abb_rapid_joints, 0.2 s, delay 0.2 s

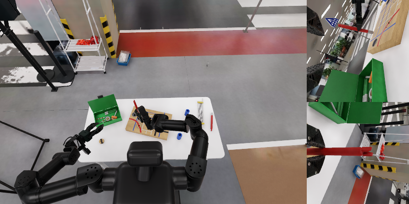R joints -76 -22 104 -91 -87 3 -42, 588 88 145, 78 42 -47, 50 -86 7, 16. L joints -82 106 -119 -116 -89 16 25, 423 355 226, 80 -55 -25, 43 81 -41, 57. Camera -108 -42 1327, 55 -1 -84, -2 -100 -1
T_ROB_R: MoveAbsJ [-75.7,-22.3,103.5,-90.9,-86.6,2.7,-41.9], vmax, fine, tool0;
T_ROB_R: g_MoveTo 16.0;
T_ROB_L: MoveAbsJ [-82.2,106.2,-119.1,-115.7,-89.0,15.8,24.7], vmax, fine, tool0;
T_ROB_L: g_MoveTo 57.0;

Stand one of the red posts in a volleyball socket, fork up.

T_ROB_R: MoveAbsJ [-69.5,-18.9,104.6,-84.6,-78.9,-7.5,-40.4], vmax, fine, tool0;
T_ROB_R: g_MoveTo 0.0;
T_ROB_L: g_MoveTo 57.6;
